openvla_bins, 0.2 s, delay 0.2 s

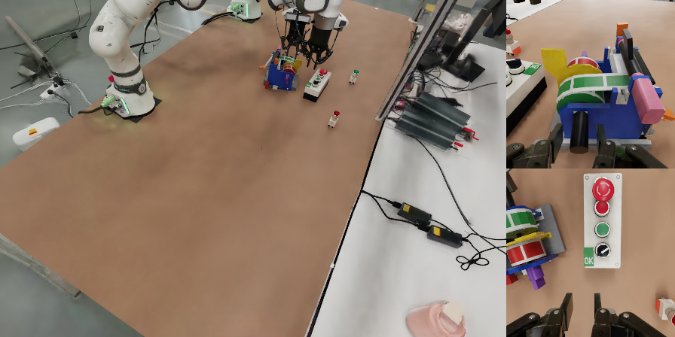R 253 -445 1191, -6 56 82, 89 41 -22, 28. L 190 -560 1388, -21 98 -4, -98 -20 6, 40. Camera 863, 6 -60 -80

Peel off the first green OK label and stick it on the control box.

128 128 128 128 128 128 81 130 131 128 128 128 128 115
